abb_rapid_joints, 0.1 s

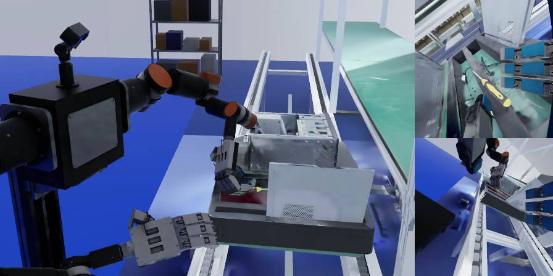R joints 141 -65 -1 78 -90 -38 15, 483 -95 223, -32 72 -62, -95 -25 20, 123, tips -101 -39 148, -152 -185 136, -124 -203 134, -94 -219 132. L joints -132 -28 -43 98 -105 -64 -71, 497 457 148, 66 56 -50, 47 -83 -30, 38, tips -101 64 137, -99 115 135, -72 130 133, -42 139 125. Torso joints 515. Base. Head 26 43. Camera 1087 -1105 935, -41 85 -34, 90 43 0
T_ROB_R: MoveAbsJ [141.4,-65.0,-0.5,78.0,-90.1,-38.3,14.9], vmax, fine, tool0;
T_ROB_R: g_MoveTo 123.2;
T_ROB_R: Set_thumb [-100.7,-38.9,148.3];
T_ROB_R: Set_index [-152.3,-185.4,136.4];
T_ROB_R: Set_middle [-123.5,-203.3,133.9];
T_ROB_R: Set_ring [-93.6,-219.3,132.5];
T_ROB_L: MoveAbsJ [-132.4,-27.6,-43.0,98.5,-105.0,-63.5,-70.5], vmax, fine, tool0;
T_ROB_L: g_MoveTo 37.5;
T_ROB_L: Set_thumb [-101.4,63.8,136.5];
T_ROB_L: Set_index [-99.0,115.0,135.2];
T_ROB_L: Set_middle [-72.2,130.3,133.2];
T_ROB_L: Set_ring [-42.3,139.1,125.2];
Set_torso [515.1];
Set_base [0.0,0.0,0.0];
Set_head [25.8,43.0];

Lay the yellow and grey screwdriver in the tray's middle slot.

T_ROB_R: g_MoveTo 125.3;
T_ROB_R: Set_thumb [-100.6,-39.6,148.2];
T_ROB_R: Set_index [-151.7,-184.7,136.7];
T_ROB_R: Set_middle [-123.5,-203.2,133.9];
T_ROB_R: Set_ring [-93.3,-218.7,132.7];
T_ROB_L: MoveAbsJ [-132.2,-27.7,-43.0,98.3,-105.0,-63.4,-70.4], vmax, fine, tool0;
T_ROB_L: g_MoveTo 39.4;
Set_base [0.1,0.2,0.0];
Set_head [25.7,42.8];
